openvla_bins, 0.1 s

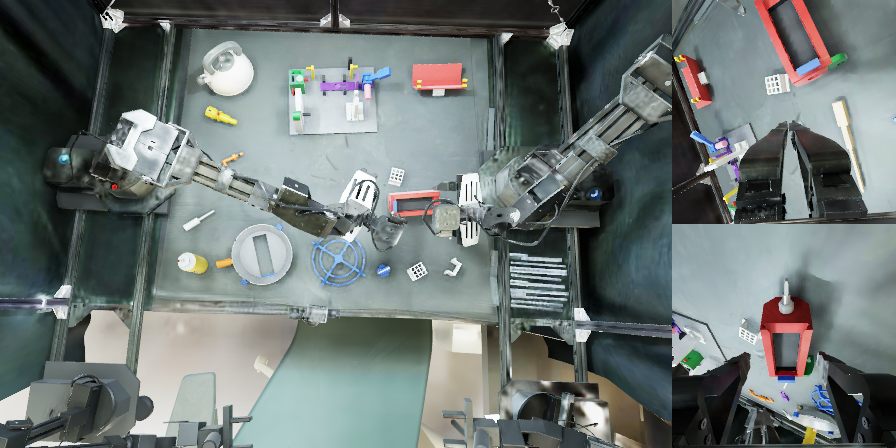R 229 -45 960, -53 -15 83, 6 97 21, 63. L 81 -70 939, 47 -28 84, -30 84 45, 0. Camera 1016, 0 -18 -98

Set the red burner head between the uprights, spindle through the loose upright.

128 128 128 128 128 128 255 129 130 129 132 130 133 0
